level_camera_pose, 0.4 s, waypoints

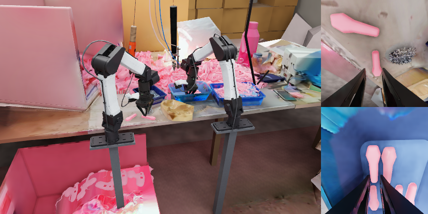R 173 700 1348, -14 99 -2, -19 -1 98, 23. L -77 684 1128, 4 100 5, 38 -6 92, 36. Camera 727, 0 50 87, 100 0 0
R543675587486599498481499598023 L481671532504600505538494592036

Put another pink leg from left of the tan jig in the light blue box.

R541652575461591516518490598023 L455656527501600504575497566037
